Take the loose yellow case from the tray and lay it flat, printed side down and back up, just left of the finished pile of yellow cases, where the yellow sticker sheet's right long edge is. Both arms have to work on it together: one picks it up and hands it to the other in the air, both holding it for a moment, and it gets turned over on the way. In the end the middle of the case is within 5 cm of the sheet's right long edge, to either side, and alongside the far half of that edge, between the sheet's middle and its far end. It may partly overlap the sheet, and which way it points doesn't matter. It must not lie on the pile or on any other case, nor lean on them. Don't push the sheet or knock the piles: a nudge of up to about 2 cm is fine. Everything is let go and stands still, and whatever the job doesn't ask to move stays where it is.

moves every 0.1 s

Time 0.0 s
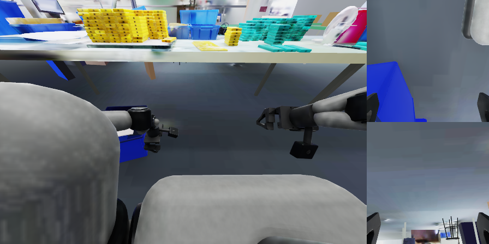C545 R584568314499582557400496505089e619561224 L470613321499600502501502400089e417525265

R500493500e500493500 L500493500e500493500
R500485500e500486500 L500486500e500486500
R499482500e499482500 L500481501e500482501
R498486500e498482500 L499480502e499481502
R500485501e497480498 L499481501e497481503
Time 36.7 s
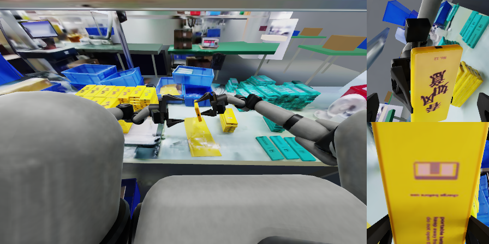C545 R520578350408538495463415536063e608556283 L504568335600500499500590457089e419539274

R513505511502499480490e500484506 L487493496
R512504512503499481490e498487507 L491493496
R511505512503499481490 L496494497
R509504512503499481490 L499495499
R509506512503499481490 L500495500
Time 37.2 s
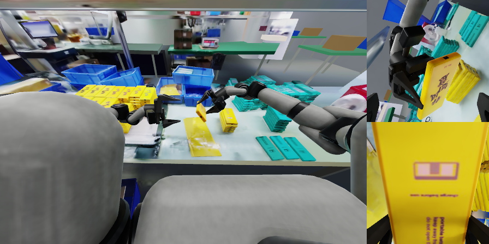C545 R527583355427568495434432532063e607549286 L500568334600500500500590457089e418537272

R509508512503498481490 L500495500e498503497
R509509512503498480490 L500496499e498503497
R508508512503499481490 L500500498
R508509512503499481490e488496511 L500503498
R509511512503499481490e487496512
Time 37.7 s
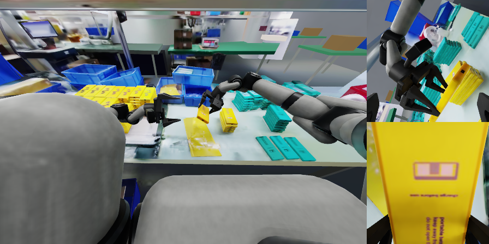C545 R531590359456589496413458526063e602544291 L500566334600499500501590457089e418537272

R507512512502498481490 L500498500
R508510513503498481490
R506511512503498481490
R506514511503499481490
R507521512503499482490e480487512
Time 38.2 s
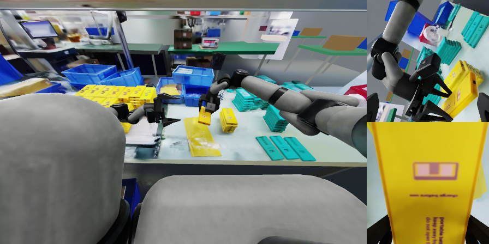C545 R536599364488599498403489521063e595543297 L500566334600499500501591458089e418538272

R507527513502499484490e478489513
R505516512502500491490
R501516510502500497490
R502523508
R503528506e490507504
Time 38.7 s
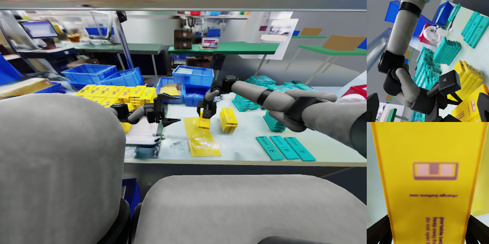C545 R538611368501600500402500521063e588543301 L500566334600499500500591458089e418538272

R503525504e491505503
R502510504
R499505504
R499507504
R500510503
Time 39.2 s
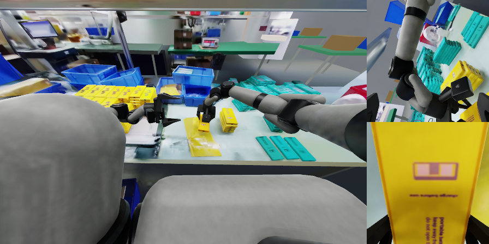C545 R539619369501600500402501521063e586546302 L500566334600499500500591458089e418538272

R501510501
R500507502
R500503503
R500502503
R501502503
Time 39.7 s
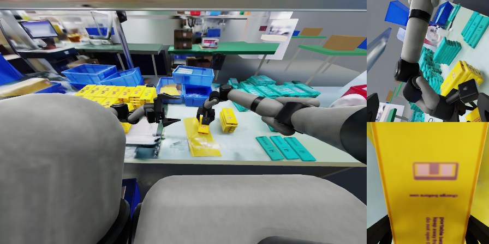C545 R539623369501600500402501521063e585548302 L500566334600499500500591458089e418538272

R501504502
R500504502
R500502502
R500499503
R501498503
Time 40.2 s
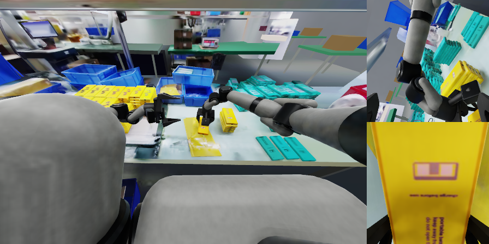C545 R539625369501600500402501521063e584549302 L500566334600499500500591458089e418538272

R501499502
R501499502
R501498502
R501498502
hold
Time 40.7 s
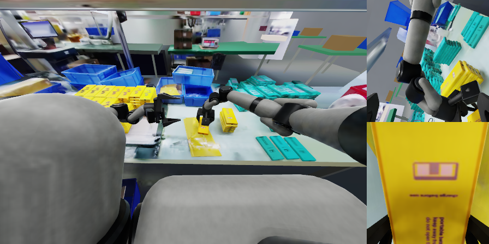C545 R539624369501600500402501521063e584549302 L500566334600499500500591458089e418538272

hold
hold
R500499500500500501528
R499499500500500501528
R500499500500500500524
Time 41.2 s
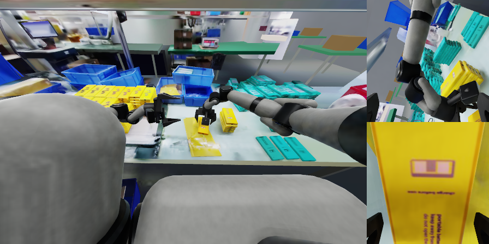C545 R539624370500600500402500521087e584549302 L500566334600499500500591458089e418538272

R501500499500500499506
hold
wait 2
R500492499
R500484499
R500467497
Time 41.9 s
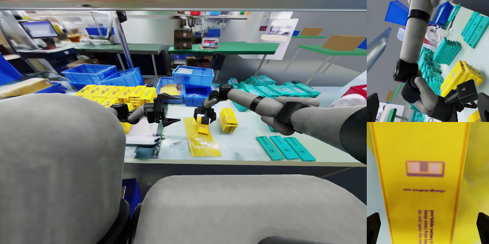C545 R537620368499600500402499520089e585547301 L500566334600499500500591458089e418538272

R504455495
R504451490
R506453486
R506464484
R506472486
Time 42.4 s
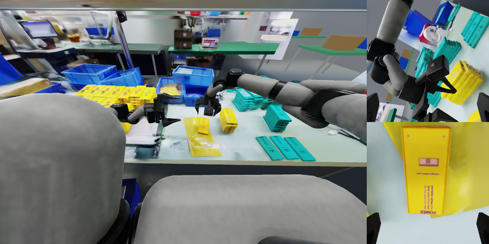C545 R537599362499600501402499520089e593535298 L500566334600499500500591458089e418538272

R505486492
R504496497e501489498
R502500499e498492500
R501499500
R501497501
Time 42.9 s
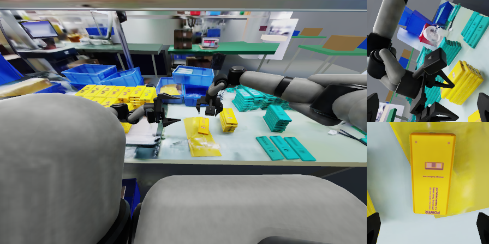C545 R538597360501600500402501520089e595531296 L500566334600499500500591458089e418538272

R500497501
hold
hold
hold
hold
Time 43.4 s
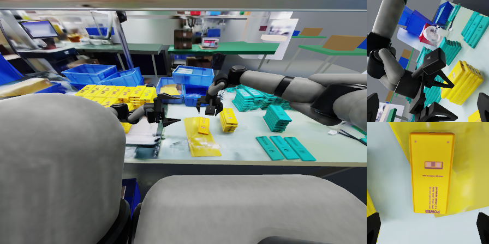C545 R538597360500600500402500520089e595531296 L500566334600499500500591458089e418538272

hold
hold
hold
hold
hold
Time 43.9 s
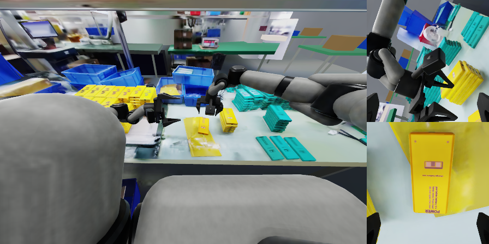C545 R538597360500600501402500520089e595531296 L500566334600499500500591458089e418538272

hold
hold
hold
hold
hold
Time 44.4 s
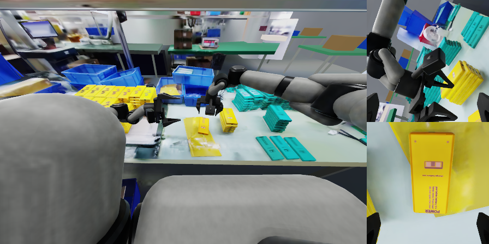C545 R538597360500600501402500520089e595531296 L500566334600499500500591458089e418538272

done
